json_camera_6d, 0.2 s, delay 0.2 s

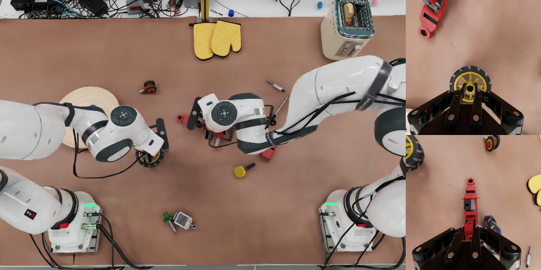R 33 -42 1038, -8 3 100, 29 -96 5, 17. L -217 71 1018, 1 36 93, 24 90 -35, 27. Camera 1045, -1 -36 -93
{"right": {"position": [0.033, -0.042, 1.038], "rotation": [-0.956, -0.288, -0.062, 0.285, -0.957, 0.054], "gripper": 0.017}, "left": {"position": [-0.217, 0.071, 1.018], "rotation": [0.969, -0.233, 0.077, 0.245, 0.904, -0.349], "gripper": 0.027}}

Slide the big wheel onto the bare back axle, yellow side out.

{"right": {"position": [0.035, -0.056, 1.017], "rotation": [-0.953, -0.295, -0.066, 0.290, -0.954, 0.075], "gripper": 0.000}, "left": {"position": [-0.187, 0.058, 1.005], "rotation": [1.000, 0.011, -0.029, -0.019, 0.958, -0.288], "gripper": 0.000}}
